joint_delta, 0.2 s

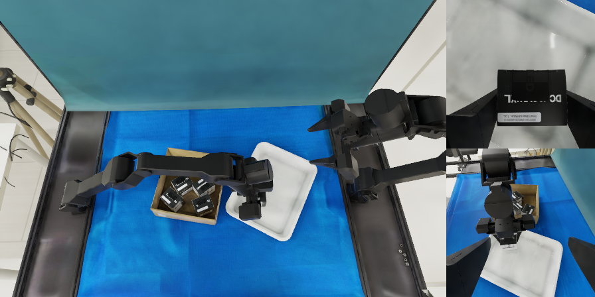R joints -1 51 77 -65 0 0, 30 -235 322, 10 78 -62, 99 -13 -1, 86. L joints -6 140 128 -51 1 0, -11 -117 70, -2 -46 -89, -100 3 1, 57. Camera -280 -5 940, 45 -1 -89, -4 -100 -1

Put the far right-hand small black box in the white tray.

L501526509508499501496
